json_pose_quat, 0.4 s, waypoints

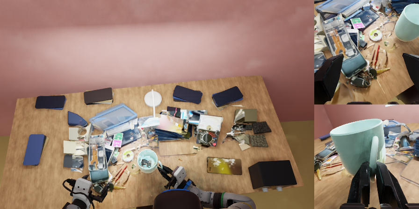R 220 32 75, 68 73 -8, 71 -67 -22, 8. L 164 269 176, 75 -33 -57, -39 -92 3, 82. Camera 35 49 1030, 45 -2 -89, -6 -100 -1
{"right": {"position": [0.220, 0.032, 0.075], "rotation": [0.339, -0.700, -0.219, -0.589], "gripper": 0.008}, "left": {"position": [0.164, 0.269, 0.176], "rotation": [0.105, 0.871, -0.168, 0.450], "gripper": 0.082}}

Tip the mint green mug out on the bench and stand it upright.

{"right": {"position": [0.220, 0.029, 0.077], "rotation": [0.334, -0.698, -0.231, -0.590], "gripper": 0.000}}
